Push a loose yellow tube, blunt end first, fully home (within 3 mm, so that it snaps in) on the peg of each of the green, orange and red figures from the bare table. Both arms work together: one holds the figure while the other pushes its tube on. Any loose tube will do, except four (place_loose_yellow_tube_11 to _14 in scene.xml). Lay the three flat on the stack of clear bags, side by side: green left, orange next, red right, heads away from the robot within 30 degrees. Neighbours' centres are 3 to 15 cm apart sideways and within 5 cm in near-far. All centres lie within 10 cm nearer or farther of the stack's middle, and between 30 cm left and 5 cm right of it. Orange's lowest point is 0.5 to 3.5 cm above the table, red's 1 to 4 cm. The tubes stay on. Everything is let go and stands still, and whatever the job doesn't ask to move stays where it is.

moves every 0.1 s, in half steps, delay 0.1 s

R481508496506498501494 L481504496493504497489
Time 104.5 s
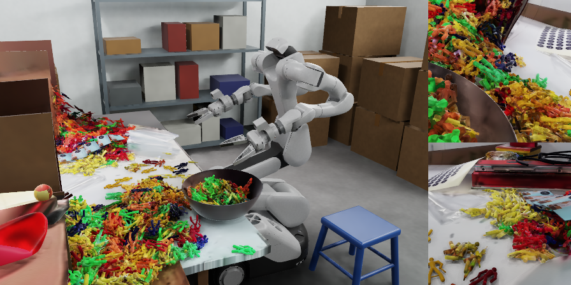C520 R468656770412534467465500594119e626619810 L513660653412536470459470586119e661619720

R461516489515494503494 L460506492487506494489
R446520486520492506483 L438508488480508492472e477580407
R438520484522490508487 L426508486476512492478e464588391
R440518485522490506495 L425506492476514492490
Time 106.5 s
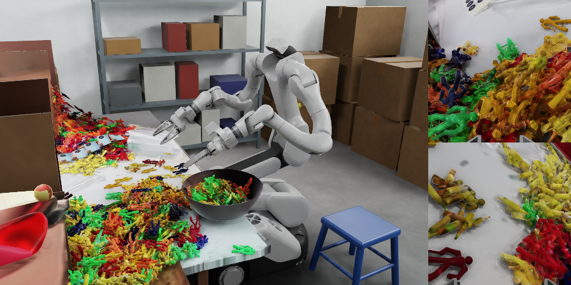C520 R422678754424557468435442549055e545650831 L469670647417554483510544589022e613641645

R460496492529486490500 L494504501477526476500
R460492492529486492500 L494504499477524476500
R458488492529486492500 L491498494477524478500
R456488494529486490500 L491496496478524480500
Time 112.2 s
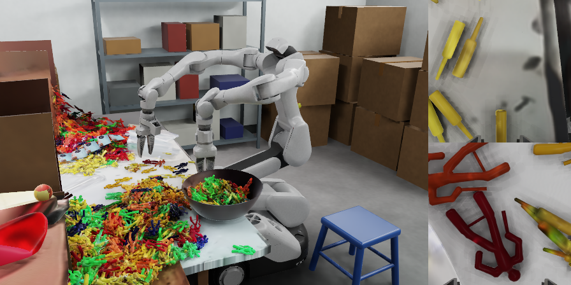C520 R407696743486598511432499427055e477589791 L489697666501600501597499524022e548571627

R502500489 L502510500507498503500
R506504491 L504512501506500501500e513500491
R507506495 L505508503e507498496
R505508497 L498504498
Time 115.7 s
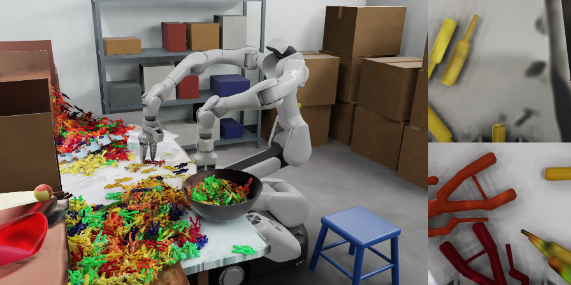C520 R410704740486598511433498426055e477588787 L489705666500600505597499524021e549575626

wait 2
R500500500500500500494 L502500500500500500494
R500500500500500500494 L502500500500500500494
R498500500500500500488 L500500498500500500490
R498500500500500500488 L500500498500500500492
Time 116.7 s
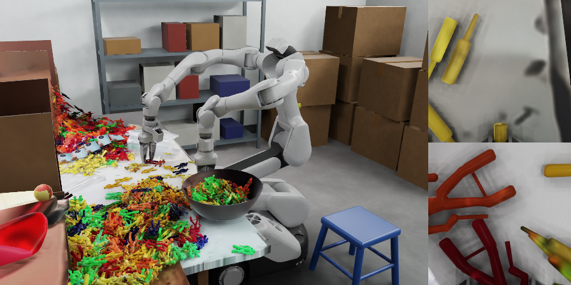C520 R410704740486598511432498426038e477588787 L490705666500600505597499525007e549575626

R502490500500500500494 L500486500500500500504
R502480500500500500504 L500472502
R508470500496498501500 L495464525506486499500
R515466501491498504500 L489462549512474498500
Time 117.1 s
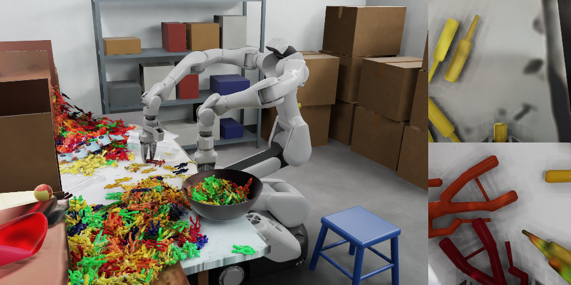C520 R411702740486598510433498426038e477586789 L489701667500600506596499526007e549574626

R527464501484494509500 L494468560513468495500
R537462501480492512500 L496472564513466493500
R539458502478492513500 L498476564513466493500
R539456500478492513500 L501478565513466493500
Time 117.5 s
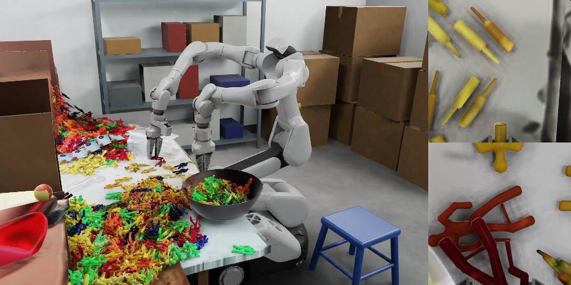C520 R419697739481598498437486423038e477575803 L485693679498599515588494547007e548575627

R541460500478492513500 L503480567515466491500
R542462498478492513500 L505484568514468489500e475476519
R544466495478492514500 L485474568513466493500
R543468491476490515500 L476470572513464495500
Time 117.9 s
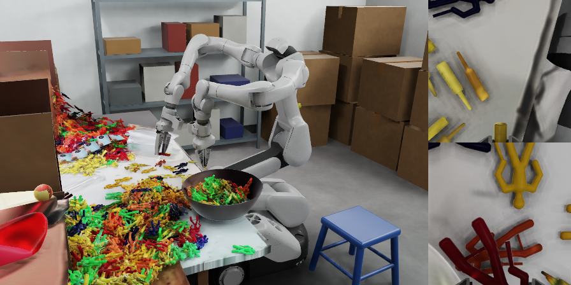C520 R428692739473595482444470423038e482569821 L486689691499597524575484565007e544577629

R547472489476490515500e543510581 L479478578515464491500
R547474489476492513500e545520575 L487488576516466489500
R551482488478494513500 L487494576516468489500e476480521
R548484484478494514500 L484494574515468491500e478470521
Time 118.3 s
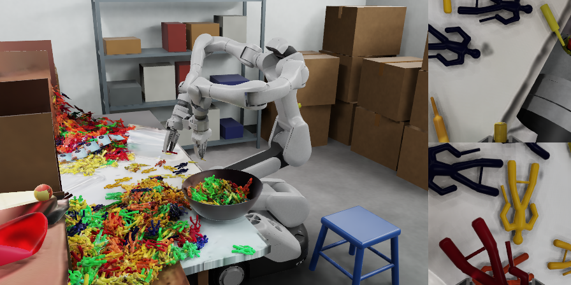C520 R439688737467588466454453425038e490570835 L484686706499594534555472578007e540577633

R529488490485496509500 L472482542508480498500
R525488491487496509500 L474488536506484499500
R528486488486494511500 L480494543507484496500
R531490490487496509500e536530536 L480494543507486496500
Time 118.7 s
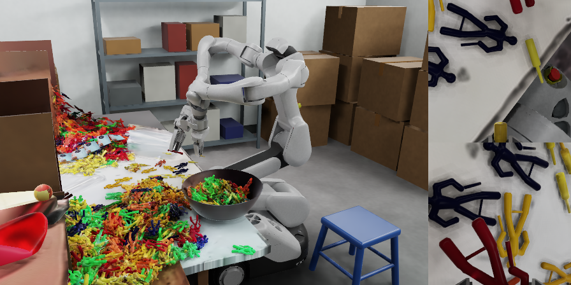C520 R446687735462581455460442429038e496573843 L480685716497592539542466584007e537574636

R520488490489496508500e532530530 L479500529504492497500e482488522
R522498496491498506500 L478502521e478486525
R518498497493498504500 L475496519
R511496496495498503500 L483498516
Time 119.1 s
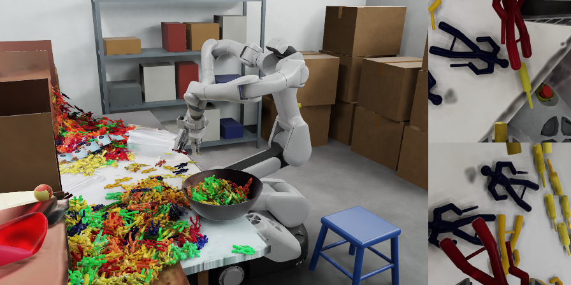C520 R451686734460576449465436432038e502577848 L476685721496591541537463585007e533573640

R507494495495498503500 L488502511
R507494495495498503500 L490502510
R505494495 L492502510
R505492493496500503500 L494502509
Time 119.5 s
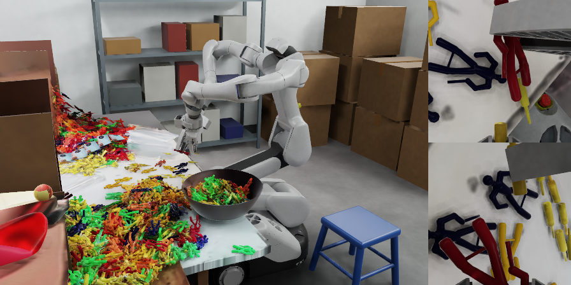C520 R454686733459574446467433433038e504579850 L473685723495591541537463585007e531573643

R505492495497498505500e516516511 L493502507502500500500e491486514
R506498499e517518513 L495502507e492484512
R506502501 L489494504
R501498496 L495496503
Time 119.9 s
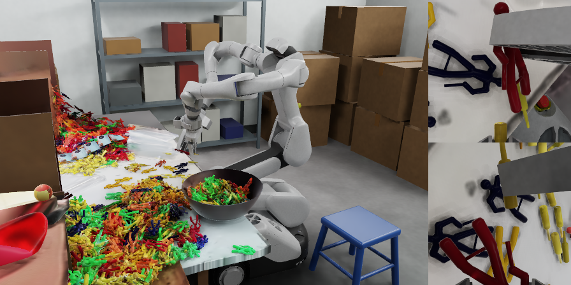C520 R454685733458572445469432434038e506581852 L472686724496591542537462585007e530571644

R499496496
R500496498
R500496498
R500496498
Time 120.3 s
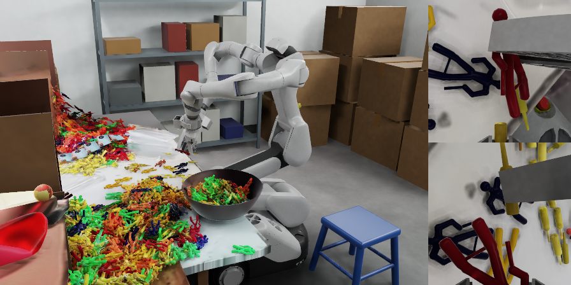C520 R455685733458572445469432434038e506581852 L472686724496591542537462585007e530571645

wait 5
L496500503
L493502505500498498500
L493502505
L495502507
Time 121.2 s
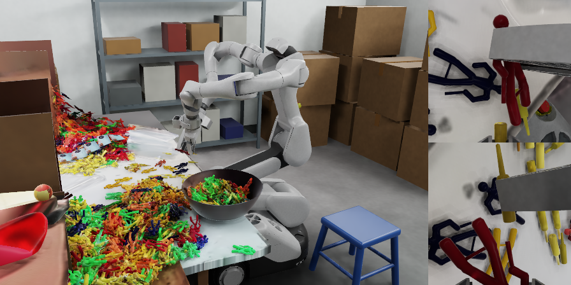C520 R455685733458572445469431434038e506581852 L470686724496591542536463585007e529571646

L495500507
L495500507
L495500505
L493500504e493488514
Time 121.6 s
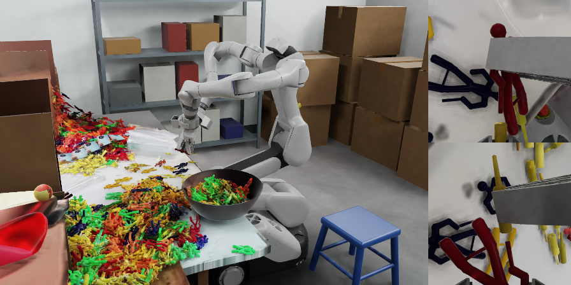C520 R455685732458572444469431434038e506581852 L469686725496591542536462586007e527571648

L495500503e493486516
L489496504
L487496505
L489498504
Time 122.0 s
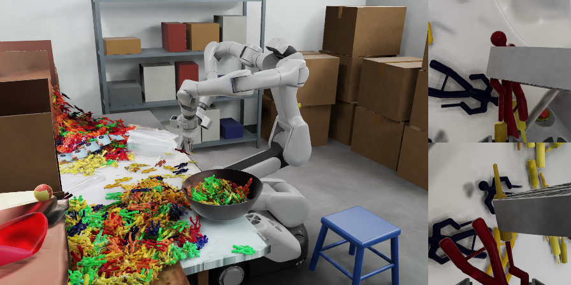C520 R455685733458572445469431434038e506581852 L467686726496591542536462585007e526569650

L490498502
L492498502
L490498502
L490498502
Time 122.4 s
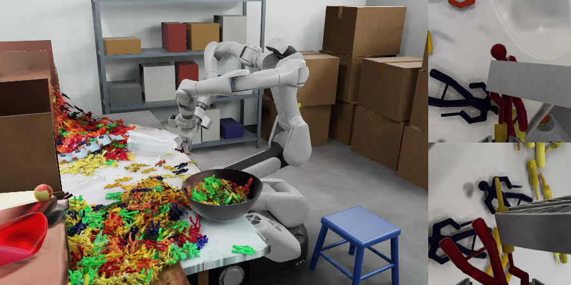C520 R455685733458572445469431434038e506581852 L465686727496591542535462585007e525569652

L491498504e493488518
L489498504e493486518
L488496502
L490496502
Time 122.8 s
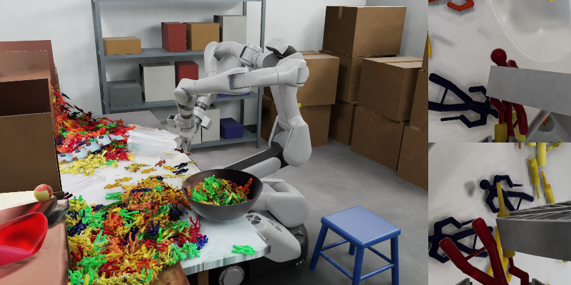C520 R454685733458572445469432434038e506581852 L464686727497591542536462585007e524568655

R504500497 L492498502
R504500497 L494498501
R504500497 L494498501
R504500497 L494498501
R504500497 L494498501
R504500497 L494498501
R505500497 L494498501500498500517
R505498497 L494496501500498500517
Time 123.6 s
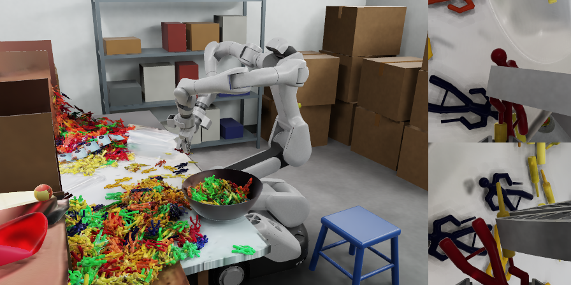C520 R454685733458572445469431434038e507581852 L464686727497591541536462585010e524568655

R504500497 L496498501500498500512
hold
R479494508504500499500 L507484493
R460490514508498500500 L511470486
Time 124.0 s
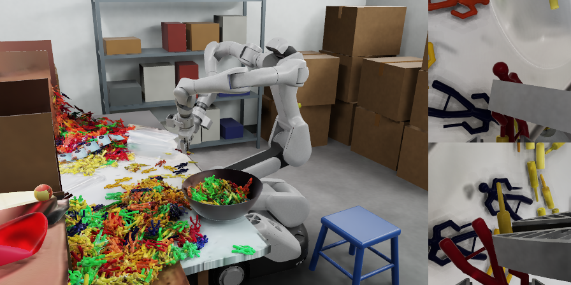C520 R455685733459573445469432434038e506580852 L463685727496591541535462586023e524567655

R443484530514496499500 L516466466496500501500
R440486545520496498500 L518468456492500500500
R445486541518496498500 L518476458492498500500e517462484
R456492547518496498500e505494503 L521498451487496498500
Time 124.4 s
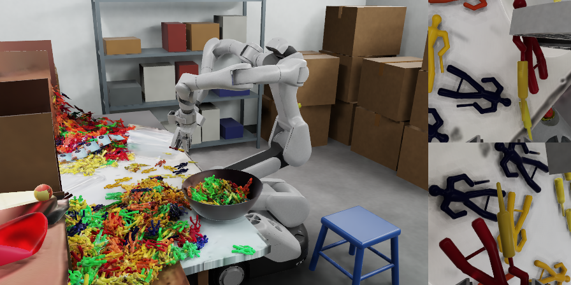C520 R445684740462579452469440426038e506577851 L466680721496592539535465587023e527563651

R460498555518494498500e509500506 L519512441482496502500
R463502560518496497500 L521522439478496500500
R461500563520494496500 L523528440478496500500
R464502564520494496500 L521530441478496500500
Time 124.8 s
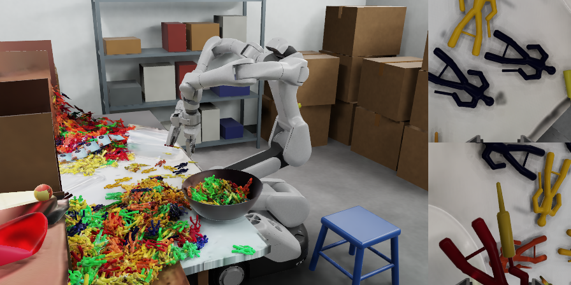C520 R438684751465585461471451418038e506575851 L471683709495597526532477592023e529558649

R463502562520494496500e493492493 L523532442480494500500
R465504562520496496500e490496492 L522534445478494500500
R468508563520496496500 L522538447478496500500
R468508565520494496500 L522538449478496500500
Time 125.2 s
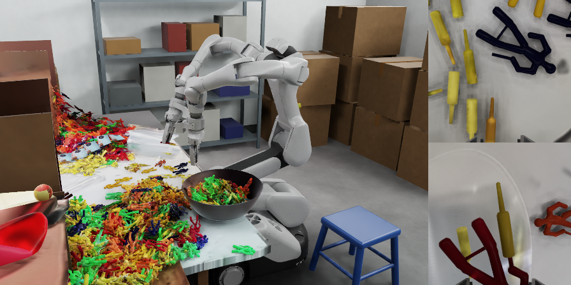C520 R431685763469591472473464411038e504572849 L475691697495599509528492596023e529558649

R466506564522494496500 L515522471488498500500
R466504564521494494500 L505506495
R467506562519494494500e478502482
R467506562520494496500e480508482
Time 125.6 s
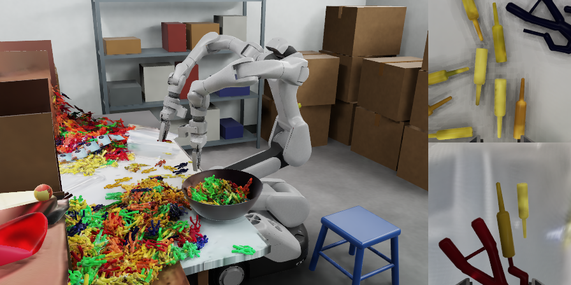C520 R424686776473595484476477405038e499569846 L478694692495600502527499596023e529558649

R473514569521494494500
R470510565521494494500
R467508562522494496500
R468508563522494496500
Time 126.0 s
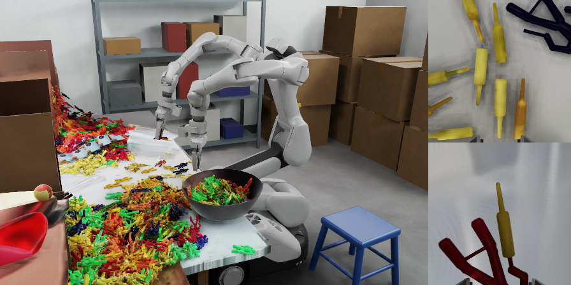C520 R418687789477597497480492402038e495568841 L478694692494600502527499596023e529558649

R469506559520494496500
R472514554518494497500e476516472
R475524550517494495500e476524472
R490540533511498496500
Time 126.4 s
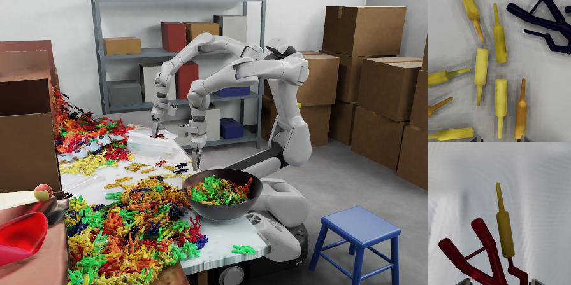C520 R411689800479597508484505401038e490569836 L478694692494600502527500596023e529558649

R498546513
R500532500 Le497492507
R500518498 Le498492509
R497506496
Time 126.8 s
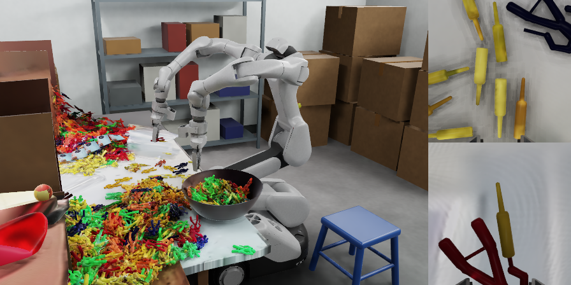C520 R411696803480597512484509402038e488573833 L478694692494600502527499596023e529558650

R495502497
R495500497500500500514
R498500498500500500514
R500500498498500500510
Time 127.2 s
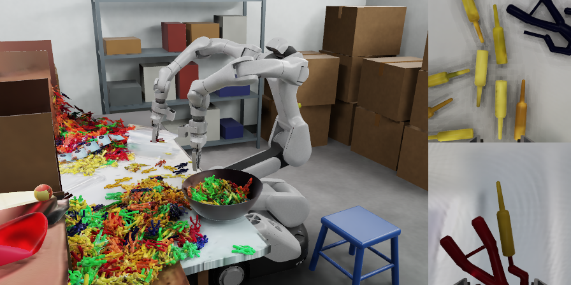C520 R411696803480597512484509402045e488573833 L478694692494600502527500596023e529557650

hold
R498480498
R498462498
R501456494
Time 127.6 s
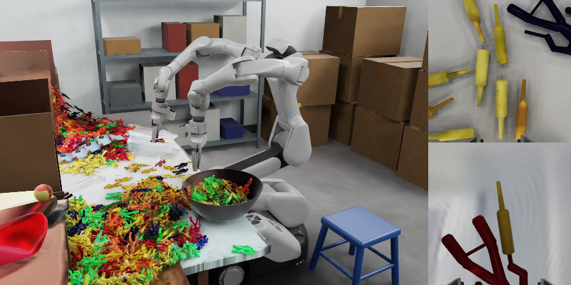C520 R411695803480597512485508402050e488572833 L478694692494600502527500596023e529557650

R503460493
R503468493
R503476495
R504482497
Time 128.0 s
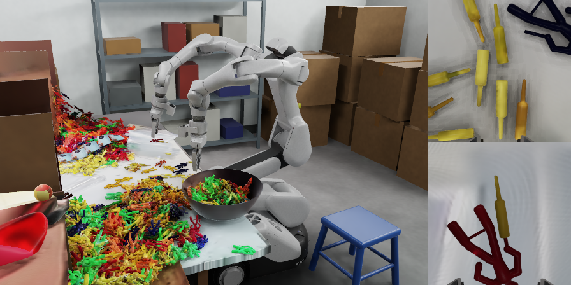C520 R411688802480597511485508402050e489569834 L478694692494600502527500596023e529557650

R504484497
R504488497
R504488497
R504488499
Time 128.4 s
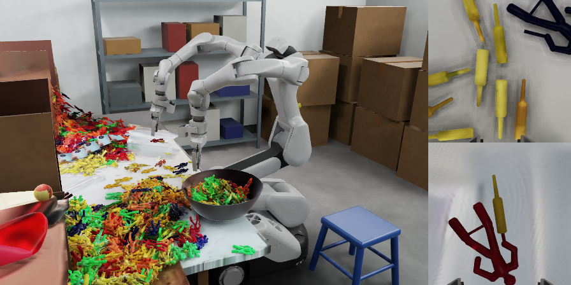C520 R411685801480597511485508402050e490568834 L478694692494600502527500596023e529557650

R504488499
R504492499
R502496500
hold
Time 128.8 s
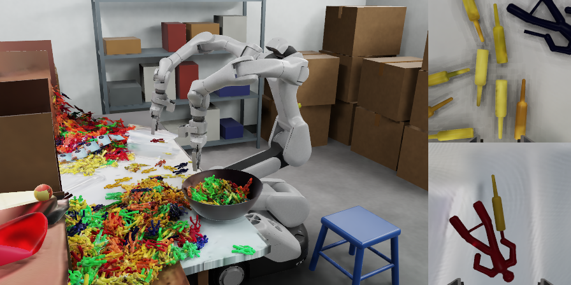C520 R411683800480597511485508402050e490567835 L478694692494600502527500596023e529557650

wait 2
R505500493500508500500
R507500486498516500500
R509502474494526501500
R511502463492534502500
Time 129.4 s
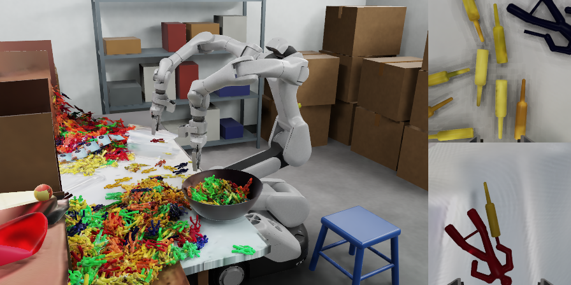C520 R413683799481597512477507403050e490567834 L478694692494600502527500596023e529557650

R513504463492536500500
R513506463492536500500
R513506465494536501500
R515506464494538501500
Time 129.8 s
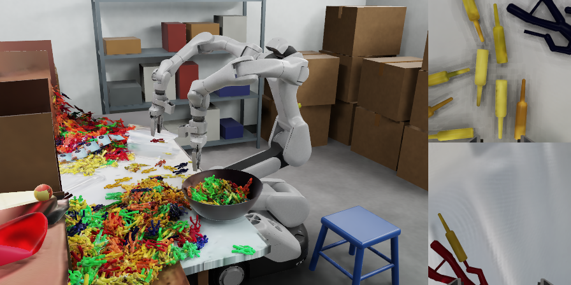C520 R415683791483598510453501412050e489568833 L478694692494600502527500596023e529557650

R515506462494538499500
R515506464494536499500
R515506464494536501500
R515506464492536502500
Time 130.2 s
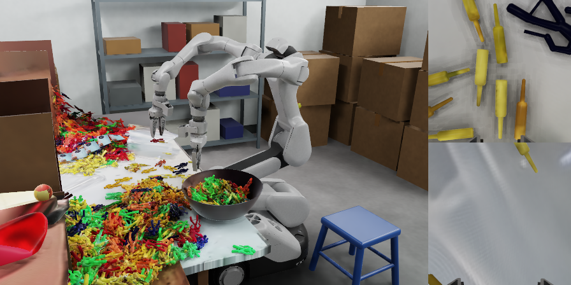C520 R418683784486599509431497428050e487568830 L478694692494600502527500596023e529557650

R515506462492536502500
R515508464494536499500
R515510464496538499500
R515512464496538499500
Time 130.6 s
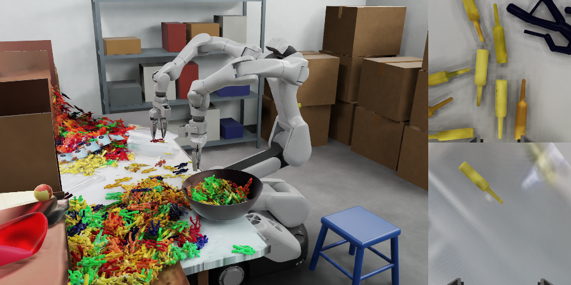C520 R421684776488599507414493449050e485570827 L478694692494600502527500596023e529557650

R514512467496536499500
R514512469496536499500
R514514469496538501500
R514516469498538498500
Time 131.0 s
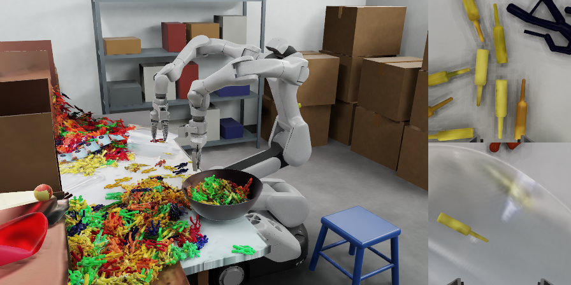C520 R423685768490599506404492474050e482572821 L478694692494600502527500596023e529557650

R517516470498538498500
R517518470498538498500
R517520472497538496500
R517520472499536496500
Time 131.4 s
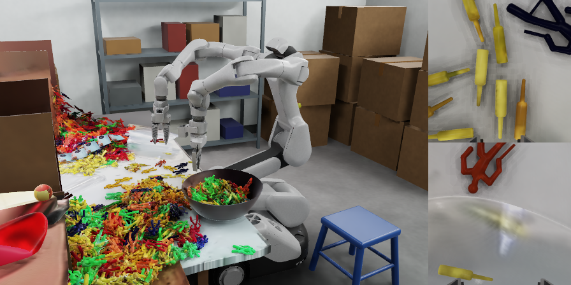C520 R426686761493600504400493501050e479577814 L478694692494600502527500596023e529557650

R517520472499536496500
R519522472499538496500
R519524474499538496500
R522524475499538496500
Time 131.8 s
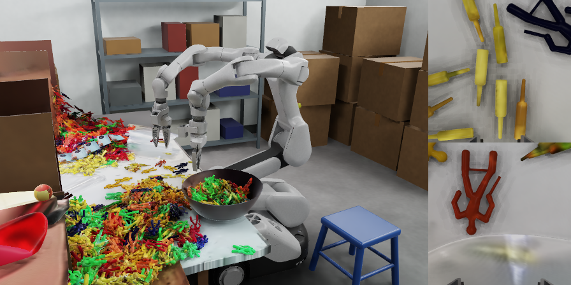C520 R428688753495600503404495527050e477584806 L478694692494600502527500596023e529557650

R520524480499534496500e497510466
R508514480500528500500
R498506482500522502500
R500504490500512500500
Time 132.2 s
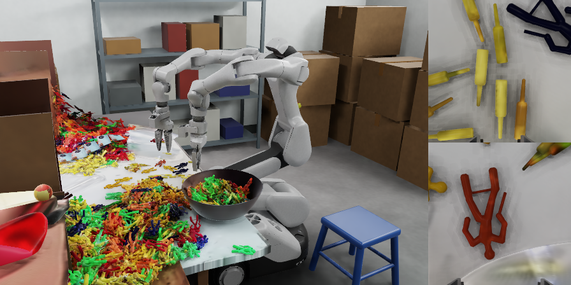C520 R432692748498600502413497549050e477587800 L478694692494600502527500596023e529557650

R503506493500510498500
R507506493500512498500e499486494
R507506493500512500500e497480495
R491496487499510504500
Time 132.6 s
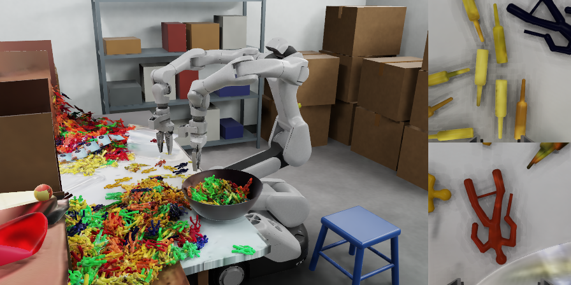C520 R434694746500600502417499556050e477587798 L478694692494600502527500596023e529557650

R493496487498510502500
R500502492500512500500
R501504494500508500500e499478494
R500506498e497478496
